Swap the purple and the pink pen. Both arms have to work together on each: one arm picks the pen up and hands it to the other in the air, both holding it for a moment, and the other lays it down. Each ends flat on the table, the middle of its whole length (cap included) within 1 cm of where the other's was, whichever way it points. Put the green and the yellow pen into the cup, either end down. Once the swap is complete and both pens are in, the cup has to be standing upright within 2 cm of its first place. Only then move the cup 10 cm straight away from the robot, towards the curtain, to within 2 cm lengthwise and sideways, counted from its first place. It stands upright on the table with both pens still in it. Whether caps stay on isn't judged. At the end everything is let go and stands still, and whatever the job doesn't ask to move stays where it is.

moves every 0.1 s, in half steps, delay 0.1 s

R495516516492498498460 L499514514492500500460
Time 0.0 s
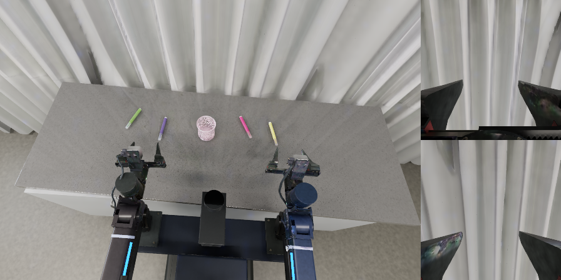C563 R571680331509506599400500509084 L444684340504511599400503504085

R490530533484494497460 L499528530484502503460
R484538545478494497469 L502534542480504503469
R482536551480492495488 L502528548482506503488
R485532555480492495500 L501526552482504503500
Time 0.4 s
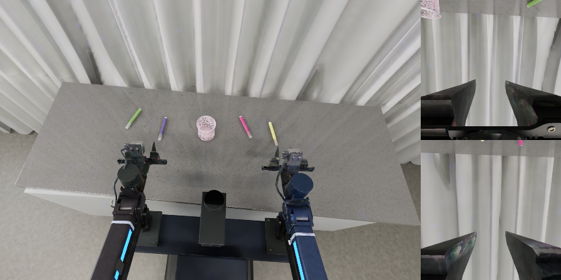C563 R569688336505521598400501505042 L444692345504525597400503504043

R485530555480492495500 L503528552482504505500
R483532555480492495500 L503530552480504505500
R481538555478492495500 L501534552480506505500
R483540555478492495500 L501538552478506503500
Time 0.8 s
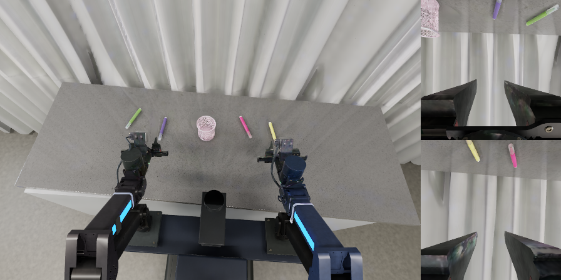C563 R566697346502537593400504500040 L444699354505540591400501505041

R483542555478492495500 L503540552476506503500
R483544555476490495500 L502540550476504503500
R481546553474490495500 L502548548474504503500
R480550551472490495500 L500550546474504503500
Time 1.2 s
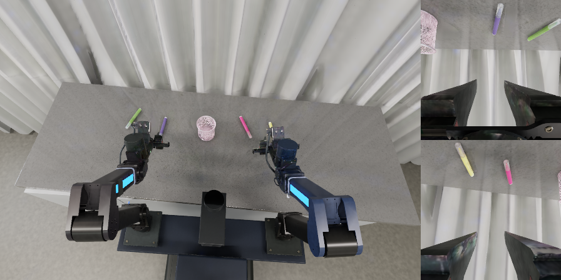C563 R563705356498551586400506494040 L444708364506555584400501507041

R480554547470490495500 L500550546472504505500
R480556547470490497500 L500550544472504505500
R480556547470490497500 L500552544470504503500
R482556545470490495500 L500554542470504503500
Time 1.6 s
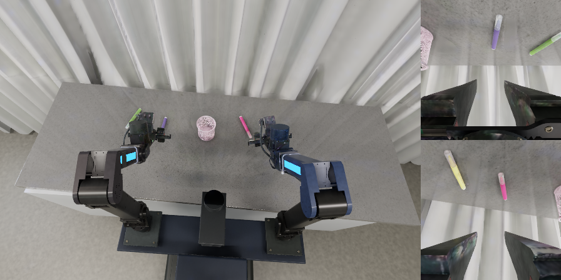C563 R560714367495566575401507488040 L443716373506568573400500509041

R482558545470490495500 L500554542470506503500
R482558543470490495500 L500556540470504503500
R480560543468490496500 L500556540470504503500
R482560541468490496500 L500556538468504506500
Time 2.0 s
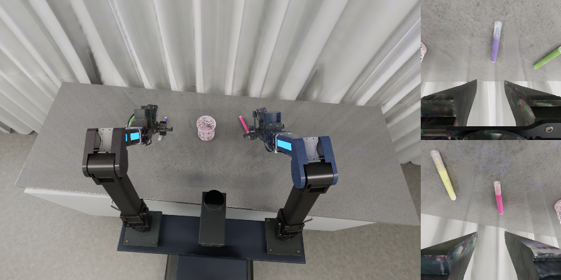C563 R556723377493578562402506481040 L443725383506579560401500511041

R482560539468490496500 L500556538468504506500
R482562537466490496500 L500558536468504504500
R482560537468490498500 L504558532468506504500
R489544517476494499500 L503542516478504503500
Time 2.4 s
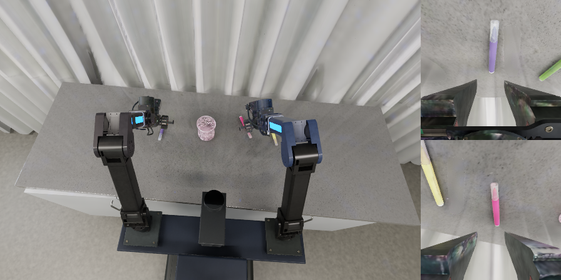C563 R553732387492588547403505475040 L442734392505589546401499512041

R490540510478494499500 L502536510480504503500
R491538516480494497500 L503536516480504503500
R489540519480494497500 L505536518480504503500
R492536506482494499500 L504532506484504501500
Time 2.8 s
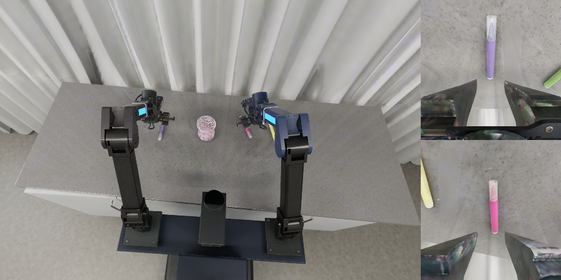C563 R551737392492593536404503472040 L442739397504593536401499513041

R494530504486496499500 L506528504486504501500
R496528504486496499500 L504526504488502501500
R496526504488496499500 L504524504488502501500
R496526500488496499500 L504524502488502501500
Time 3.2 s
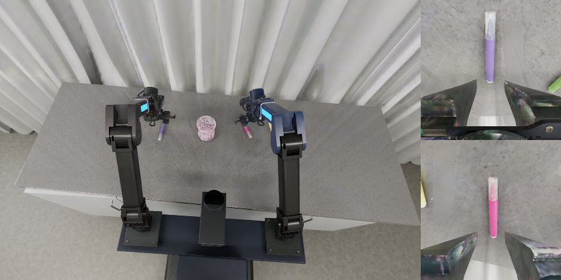C563 R550741395492595530405502469040 L442742399504595530401500514041

R496526498488498499500 L504522502490502500500
R496526500488498501500 L504524500490502500500
R496524500490498500500 L504522500490502500500
R498520496492498500500 L504518496492502500500
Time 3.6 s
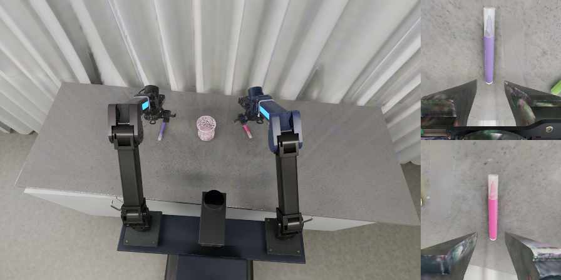C563 R549743397493596526405501468040 L442744401504596526401500514041

R500516492494498500500 L506514492494502500500
R500516492 L506514494
R500516492 L504514494
R500514492 L504514494
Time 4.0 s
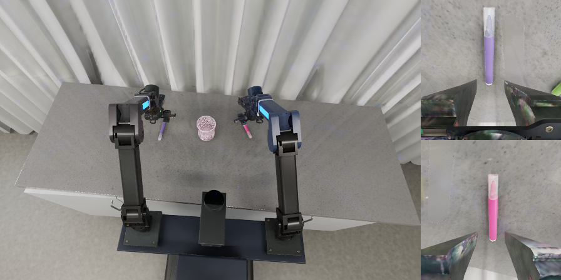C563 R549743397493597525405501468040 L442745401504597525401500514041

R500514492 L504510494
R500512494 L504506496
R500506496
hold
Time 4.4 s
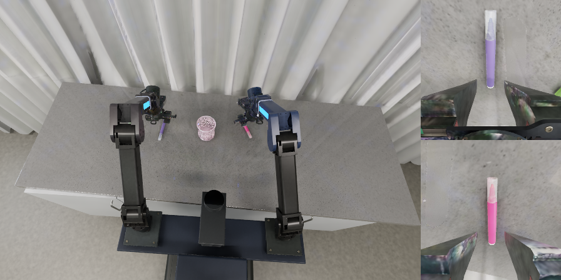C563 R549745396492597523405500468040 L442746400504597524401500515041

hold
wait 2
R500516502 L500514504
R500532504 L500528506
R500542504 L502538508
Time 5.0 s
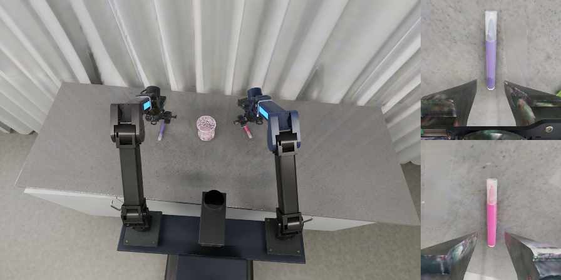C563 R549747396492597522405500467040 L443748400504597523401500515041

R498542506 L502540508
R498532508 L500532508
R498526506 L500524508
R498514506502502500460 L500512506502500502460
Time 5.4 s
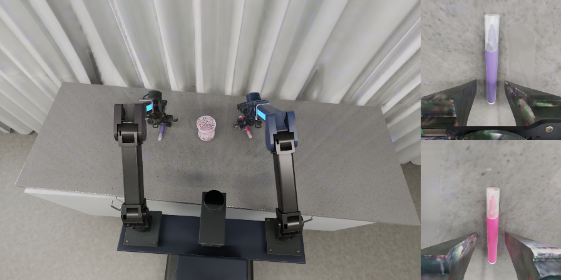C563 R549754396492597522405500467040 L443755401504597523401500515041

R498510504502502500460 L500508504502500502460
R502508500500502498474 L496508498500498502474
R506508500500502496487 L492508496500498502487
R508488500500516496487 L492498496500498502487
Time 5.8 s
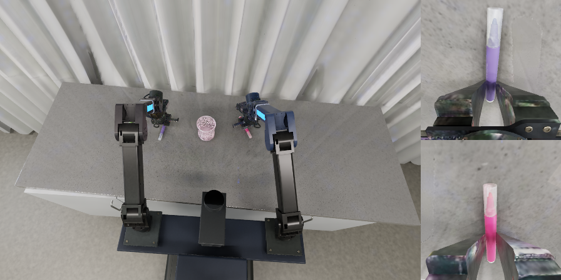C563 R548754397490597523406498467014 L444755402505597524401501516014

R512466499500528496487 L492488496498498502487
R534462496500540496490 L498472496498498500490
R550464502502544498490 L506456498498498496490
R564494501502548500490 L520446503499498486490
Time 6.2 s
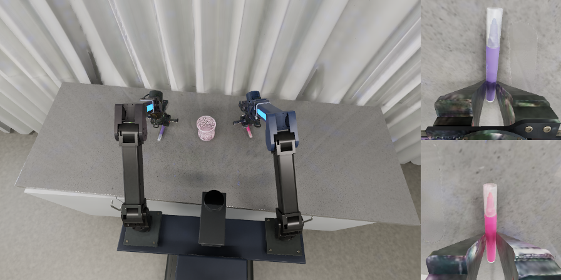C563 R551750396495597523402499482014 L443754400504597522401500516014

R570516499500548498490 L532448506501496476490
R544526502502534498490 L542454502499496472490
R520532503502518498490 L544456502499496472490
R504524502502508500514 L544456504499498472490
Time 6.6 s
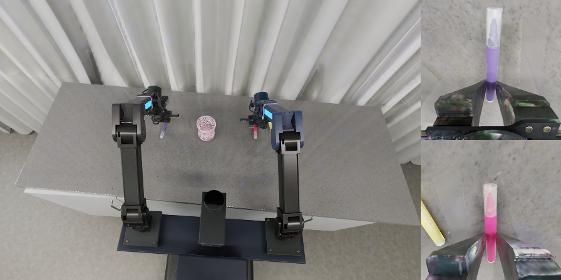C563 R560753396501597523400500506014 L448747401514597521402512514014

R502512502502504498513 L548456504499498472490
R502506502502502498511 L550456504499498472490
R502506500 L552458501499498470490
R498482498 L550458504499496470490
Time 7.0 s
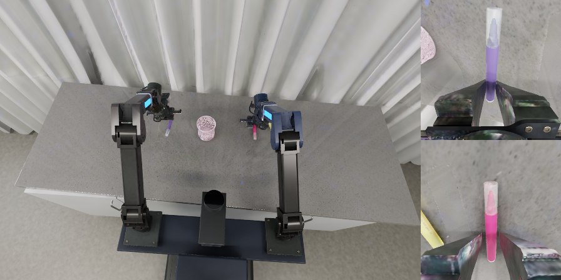C563 R561754396502597524400500507025 L456741401529594520404527512014

R496458498 L550456504499496472490
R478438495500502510500 L548456504501498474490
R462428498503502524500 L548458504501498474490
R464446498501502524500 L536466502501498478490
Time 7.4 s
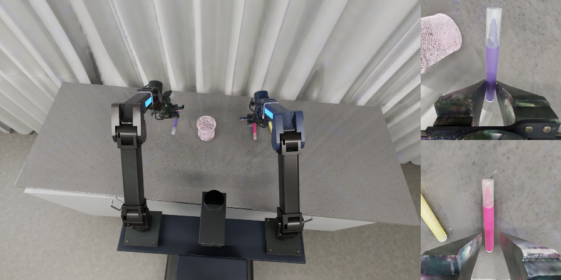C563 R559747396499597524400497507026 L464736400542589519409541509014

R456456492501502526514 L534468502499498480490
R447456491501502530514 L538464504501498478490
R450458496503502526509 L536466504501500480490
R444458497503502528500 L538464504501500480490
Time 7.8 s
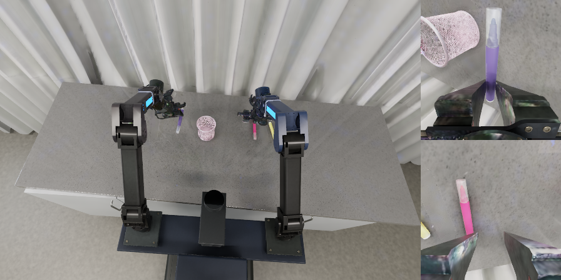C563 R550739394482595525402479508039 L469733400551584519414551507014

R440458493501502530500 L538464504501498478490
R448462497503500528500 L534466504501498480490
R446456499505502528500 L534464504501500480490
R440454497503502530500 L536466502499500480490
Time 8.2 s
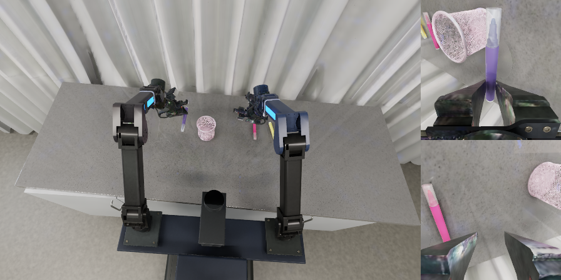C563 R540732393466590525408463508040 L475730401559578519420559506014

R446460499503502526500 L532468502501500482490
R444458499503500528500 L534466504501500480490
R442456497504502532500 L536466504501498478490
R450460498505502526500 L530470503501498482490
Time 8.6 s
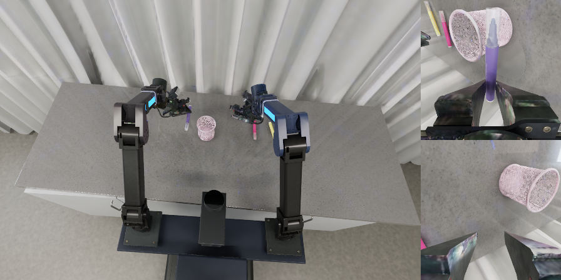C563 R530726391451583526416447509040 L480727401566573518426567504014

R448460501505502526500 L534468502501500482490
R444462499505502528500 L540466502501500478490
R434460497504500532500 L548464502501500474490
R430462497506500532500 L548466502501498474490
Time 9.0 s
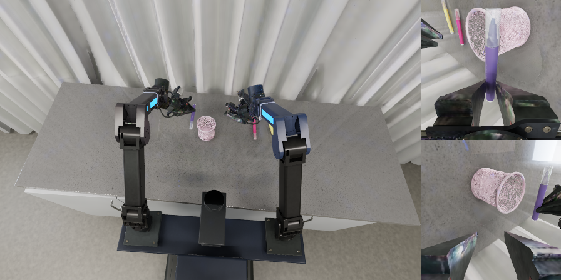C563 R520720390437573528426433509040 L486724401573566518433574502014

R454472500505502522500 L532472502501500482490
R460478502505502520500 L528474505501500484490
R464482504505502518500 L526478503501500484490
R460482500505500518500 L530480503501500484490
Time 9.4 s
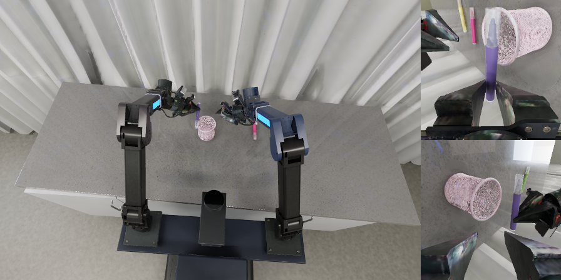C563 R511717389428563529436423508040 L491722401579559519440580501014

R468484502505500516500 L526482501501500486490
R474486503503502512500 L520484501502500490490
R478490503502502510500 L516486501502502490490
R478494501502500510500 L514486501502502492490
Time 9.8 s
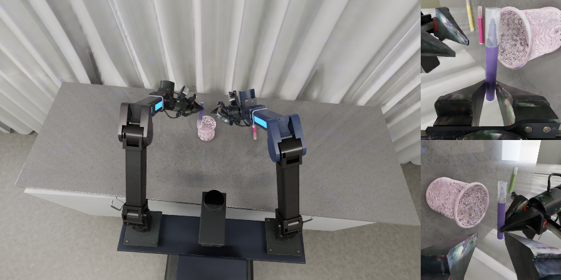C563 R506715389423556529443418508040 L495721401582554520445583500014

R482494501502500510500 L514486499502502492490
R484494503502502508500 L514488499502502492490
R482494501504502508500 L514488499502502492490
R484496501504500506500 L512488499502502492490
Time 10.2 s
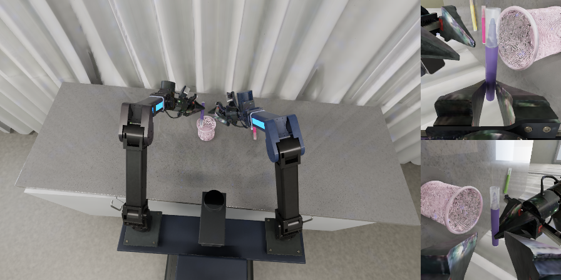C563 R503715388420552530448415508040 L496720401583552520447585500014

R490496502 L510490498500502494490
R496496504 L508492498
R498496504 L508492498
R498494504 L506490500
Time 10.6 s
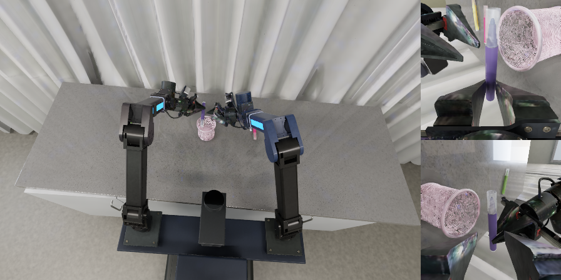C563 R501715388419551530449414507040 L497720401584551520448585500014

R498494504 L506490500
R498496504 L504492500
R498496502 L502494500
L502494502
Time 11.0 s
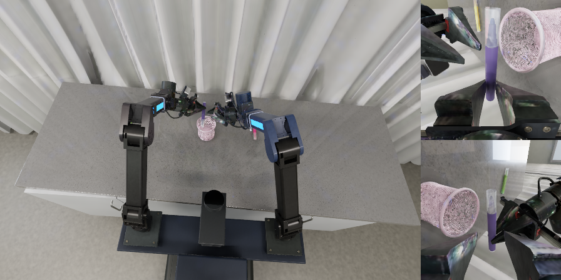C563 R501715388419550530449414507040 L497720401584550519449586500014

L500496502
hold
hold
hold
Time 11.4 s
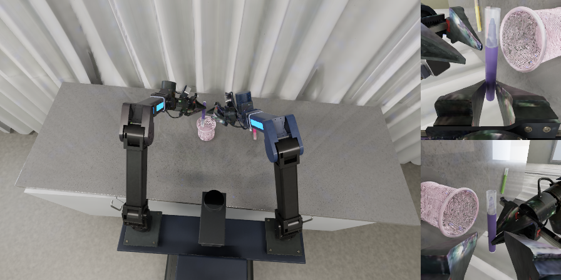C563 R501715388419550530449414506040 L497719401585550519449586500014

R482510505
R464520510
R462524510
R472522509
R487512511500504500460
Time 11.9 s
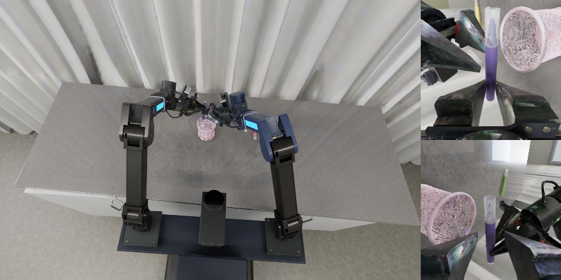C563 R495717389419550530449414506040 L497719401585550519449586500014

R492508506500504500460
R498506502500502500474
R498504502500500500487
R500504502500500500487
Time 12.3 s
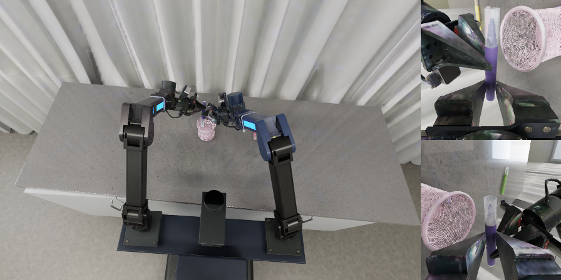C563 R494718391419550531450414506014 L497719401585550519449586501014

R500504500500500500487
R500504500
hold
L502500498500500500528
L502500498500500500528
L500500498500500500522
hold
R508492500 L478492499
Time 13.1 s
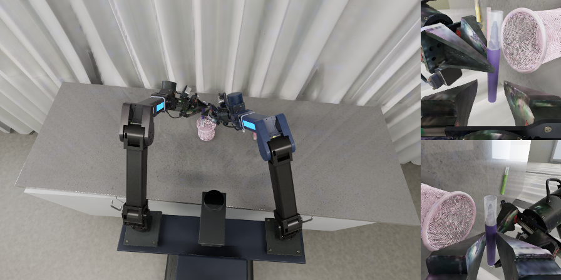C563 R494719391419550531450414506014 L498719401585549519450586501040

R518482499 L458484496
R534486500498500496490 L434490497508498508500
R544492502500500492490 L424502498517500515500
R548508500499498484490 L424516500521500519500
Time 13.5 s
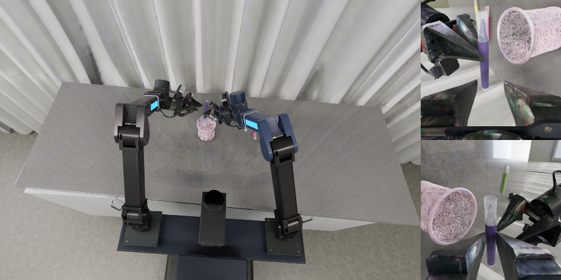C563 R497717391420551531448415507014 L490717400584550521448585502040

R546514500499498478490 L424522504521500521500
R546520500499498474490 L422526506521500521500
R546522502501498474490 L422526506521500523500
R546524502501498474490 L422526506521500523500
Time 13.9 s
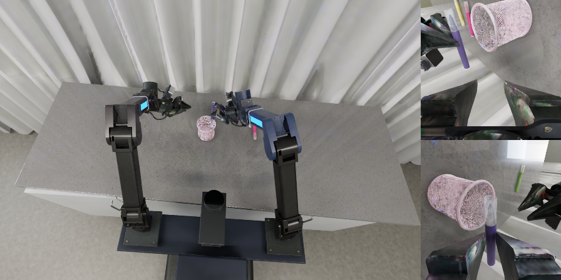C563 R505721391427561530438422508014 L476720401578556528439578512040

R544526502499498474490 L424526508521500523500
R544530500497500474490 L424526508521500521500
R546534498497500474490 L424526508521500521500
R546532500497500474490 L422526508521500521500
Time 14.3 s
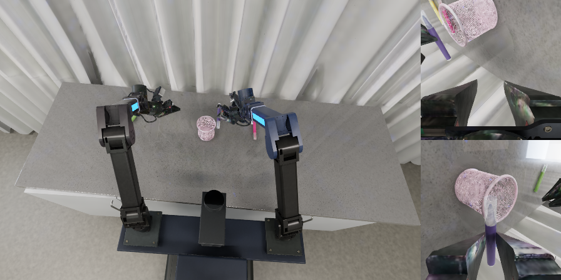C563 R513725392437572530426433508014 L463724402571561535431569521040

R546530502499498474490 L422526508521500523500
R546530500497498474490 L424526508521500523500
R546530500497498474490 L424528508521500521500
R546530500497500474490 L424528508521500521500
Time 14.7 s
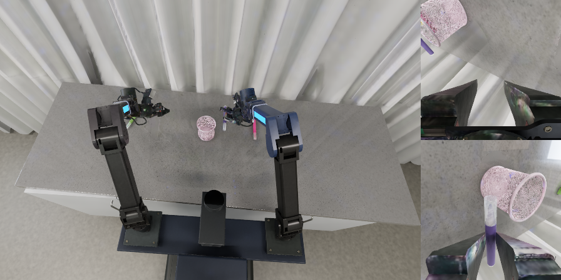C563 R520731392449581529417445508014 L449727403564564543423557529040

R546530500497500474490 L422530506521500521500
R546530500497500474490 L424532506519500521500
R546530500497498472490 L424530506519500521500
R546530500497498472490 L424530506519498521500
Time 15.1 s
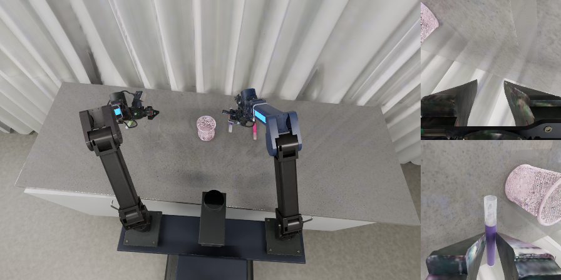C563 R528736393463589528409459509014 L436731405556565552417544535040

R546530500497500474490 L424530506519498521500
R548528498497500474490 L424530506519500521500
R548528500497500474490 L424530504519500521500
R546528500497500474490 L424530506519500521500
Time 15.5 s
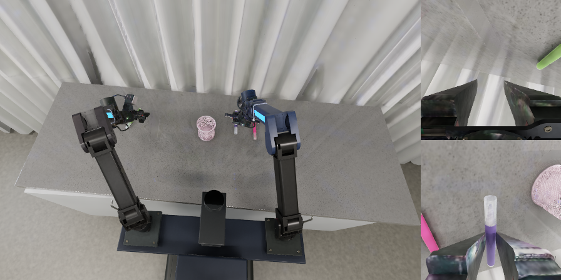C563 R535741393477594527404474509014 L422736406548564560413529539040

R546528500497500474490 L426528508519498521500
R532518496495500482490 L452520504513500515500
R528514497497500486490 L460520504511500513500
R526514499497500486490 L462520504511500511500
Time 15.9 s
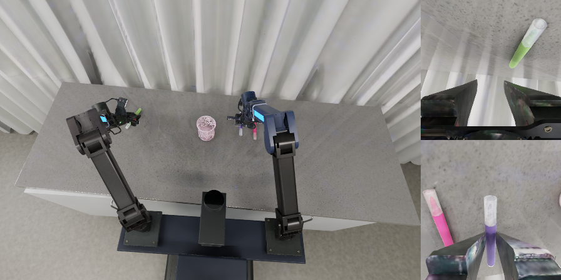C563 R541746393489596526401487509014 L411739407542562567410516541040

R528516499497500486490 L458524502509498512500
R526512497497500488490 L464518502506498510500
R522508497498500490490 L476520501506500508500
R518508497498500492490 L484522501506500506500
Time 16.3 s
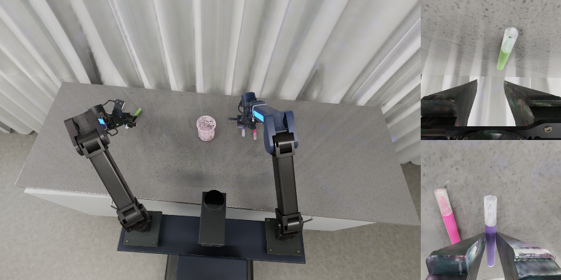C563 R545748394496597525401494508014 L406742408538560570410509542040

R514508497496500492490 L486522499504500506500
R514506497496500494490 L488520499504500506500
R514506497498500494490 L490520496504498504500
R514506495498500494490 L490522496504498504500
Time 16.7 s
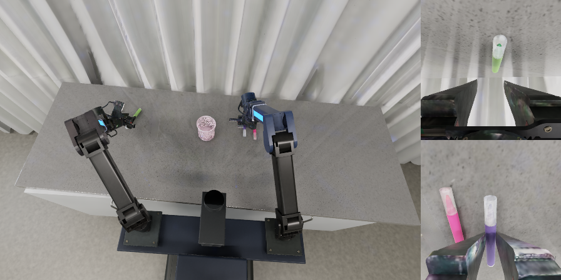C563 R547749394499597525400497508014 L404744408536559572409504542040

R514506495498500494490 L490520496
R510504496 L492514496
R508502496 L494510496
R506502496 L496508498
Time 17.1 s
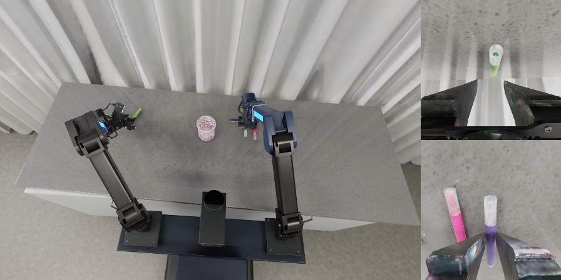C563 R548750394501597525400499508014 L403746408535558573409502542040

R506502496 L496508498
R506502496 L496508498
R506502496 L498508496
R504502496 L498504498
L498504498
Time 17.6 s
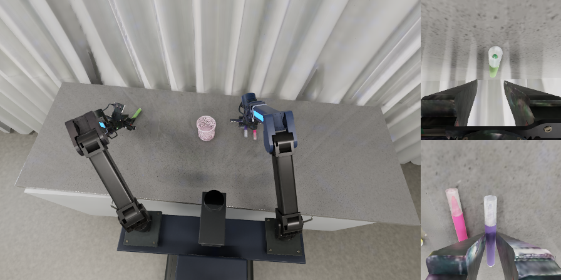C563 R548750394502597524400500508014 L402747408535558573409502542040

L498504498
hold
hold
hold
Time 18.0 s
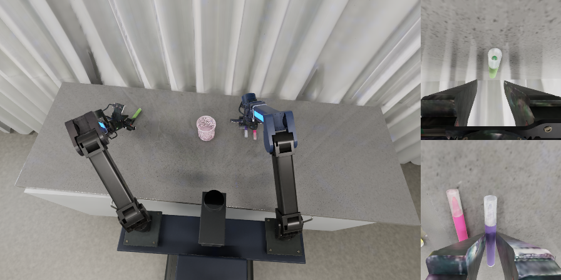C563 R548750393502597524400500508014 L402747408535558573409502542040

R500508502 L498520502
R500516502502500500490 L498538506
R500520504 L498542504
R500516506 L498534502
R500510506 L498516504502502502460
